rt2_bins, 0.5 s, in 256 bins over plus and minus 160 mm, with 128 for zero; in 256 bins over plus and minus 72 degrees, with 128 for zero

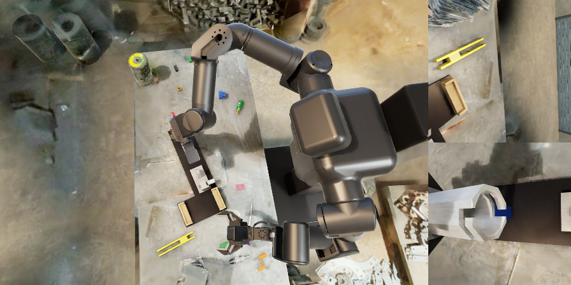R 455 -194 154, 9 -30 -95, 96 29 0, 38. L 360 224 197, 81 -13 -58, -16 -99 0, 107. Camera 364 209 1220, -4 -31 -95, -99 12 0

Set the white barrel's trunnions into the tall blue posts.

0 128 129 123 116 124 128 255 128 128 128 128 128 128 0
